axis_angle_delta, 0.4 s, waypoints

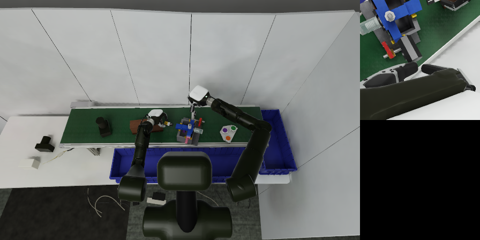R 545 -54 264, 18 23 -96, 58 76 29, 5, tips -4 132 167, -7 157 171, -15 118 112, -34 121 109, -54 124 107. L 504 126 93, -12 -47 -87, 97 -25 0, 24, tips 6 132 166, 8 176 171, 20 125 109, 38 127 108, 58 129 106. Camera -161 9 1270, 51 2 -86, -1 -100 -2

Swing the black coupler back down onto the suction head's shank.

right position: -6.0 1.8 -3.5; rotation: -0.59 0.38 0.71 1.4; gripper: 0.3; thumb: 0.0 0.0 0.0; index: 0.0 0.0 0.0; little: 0.0 0.0 0.0
left position: 0.0 0.0 -0.1; rotation: -0.34 -0.19 -0.92 0.1; gripper: 0.0; thumb: 0.0 0.0 0.0; index: 0.0 0.0 0.0
